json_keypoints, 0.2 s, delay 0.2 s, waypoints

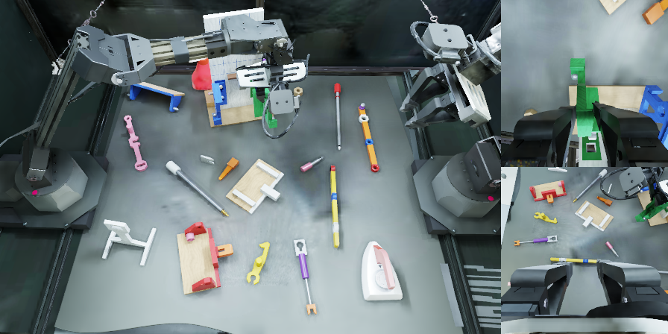R -4 -256 315, 0 60 -80, 100 0 -1, 26. L 211 -22 126, 16 6 -99, -23 97 2, 16. Camera -428 0 810, 54 2 -84, 2 -100 -1
{"right": {"points": [-3.1, -327.4, 411.1, -26.4, -255.7, 315.0, 19.2, -255.7, 314.7]}, "left": {"points": [192.6, -28.7, 244.5, 207.2, -4.1, 126.6, 215.6, -39.5, 125.8]}}

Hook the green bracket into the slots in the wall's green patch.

{"right": {"points": [-3.9, -325.9, 411.2, -27.0, -255.0, 314.4, 18.7, -255.0, 314.3]}, "left": {"points": [191.8, -28.3, 246.4, 208.0, -12.6, 128.1, 212.4, -32.1, 127.8]}}
